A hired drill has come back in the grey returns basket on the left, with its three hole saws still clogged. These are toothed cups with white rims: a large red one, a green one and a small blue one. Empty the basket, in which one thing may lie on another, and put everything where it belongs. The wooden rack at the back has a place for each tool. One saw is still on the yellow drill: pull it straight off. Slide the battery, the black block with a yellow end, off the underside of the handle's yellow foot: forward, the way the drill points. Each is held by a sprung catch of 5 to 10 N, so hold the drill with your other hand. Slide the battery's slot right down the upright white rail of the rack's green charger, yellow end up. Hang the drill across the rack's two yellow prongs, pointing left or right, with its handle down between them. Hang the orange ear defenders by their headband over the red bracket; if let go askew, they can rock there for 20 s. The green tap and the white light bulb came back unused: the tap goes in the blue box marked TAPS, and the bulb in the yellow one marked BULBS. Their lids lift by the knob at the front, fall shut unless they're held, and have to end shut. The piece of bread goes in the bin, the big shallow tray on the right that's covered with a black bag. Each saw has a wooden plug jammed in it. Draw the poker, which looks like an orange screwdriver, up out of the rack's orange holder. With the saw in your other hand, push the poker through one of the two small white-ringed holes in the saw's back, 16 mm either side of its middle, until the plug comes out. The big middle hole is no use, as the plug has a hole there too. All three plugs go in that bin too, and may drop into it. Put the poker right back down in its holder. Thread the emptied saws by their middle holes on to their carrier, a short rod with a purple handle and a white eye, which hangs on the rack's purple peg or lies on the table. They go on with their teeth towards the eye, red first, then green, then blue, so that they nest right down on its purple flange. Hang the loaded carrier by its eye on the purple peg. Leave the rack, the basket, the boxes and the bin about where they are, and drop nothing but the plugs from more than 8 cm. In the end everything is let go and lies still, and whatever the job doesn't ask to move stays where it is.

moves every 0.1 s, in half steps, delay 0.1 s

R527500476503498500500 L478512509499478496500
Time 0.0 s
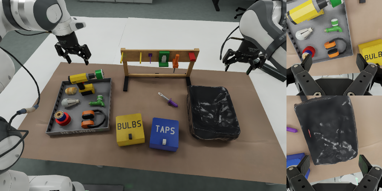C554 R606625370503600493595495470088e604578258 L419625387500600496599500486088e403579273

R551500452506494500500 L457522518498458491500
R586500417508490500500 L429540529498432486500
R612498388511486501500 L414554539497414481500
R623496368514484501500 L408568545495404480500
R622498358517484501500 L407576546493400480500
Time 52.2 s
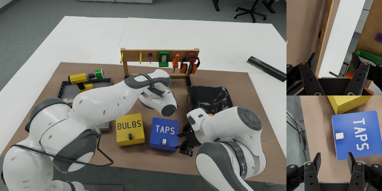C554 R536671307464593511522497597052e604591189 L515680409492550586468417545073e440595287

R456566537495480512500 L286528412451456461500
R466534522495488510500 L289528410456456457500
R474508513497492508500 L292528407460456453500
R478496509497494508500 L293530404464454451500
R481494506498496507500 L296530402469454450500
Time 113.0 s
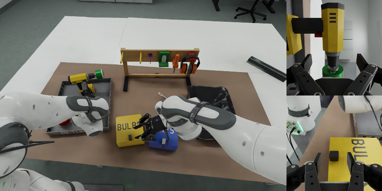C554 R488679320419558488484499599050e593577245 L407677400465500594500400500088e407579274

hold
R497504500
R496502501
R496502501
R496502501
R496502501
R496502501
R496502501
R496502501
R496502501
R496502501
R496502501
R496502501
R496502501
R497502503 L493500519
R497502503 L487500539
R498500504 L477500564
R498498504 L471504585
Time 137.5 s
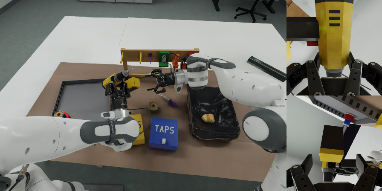C554 R500665389401507490512540409080e601603297 L464640379486468594432434467055e410577260

R495490510500508508500
R495488510501508504500
R497490508503506503500
R497492508501506501500
R498494504
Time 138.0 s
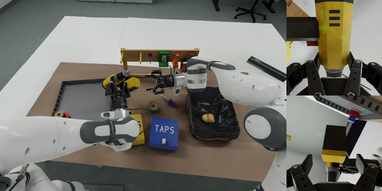C554 R499665390400503492508539408080e603604298 L464640379486468594432434467055e410577260

hold
hold
hold
R502502496
hold
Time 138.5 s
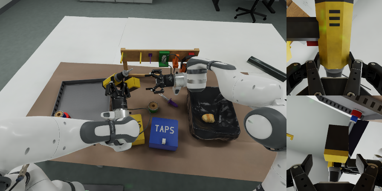C554 R499664391400503494507539408080e603604298 L464640379486468594432434467055e410577260

hold
hold
hold
hold
hold
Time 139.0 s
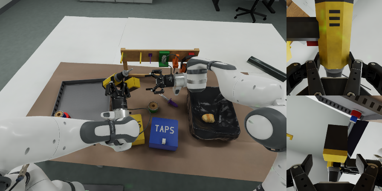C554 R499664390400503494507539408080e603604298 L464640379486468594432434467055e410577260

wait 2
R480500499497498500500
R459500496493494498500
R434502495492494497500
R412506495490494495500
R412506501493494495500
R419506508494496500500
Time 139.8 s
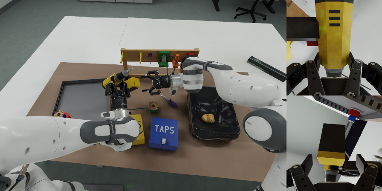C554 R490664387401505491510538408080e600604298 L464640379486468594432434467055e410577260

R440506517
R455506522494498503500
R470506524494500503500
R479504524494500503500
R483502523494500503500
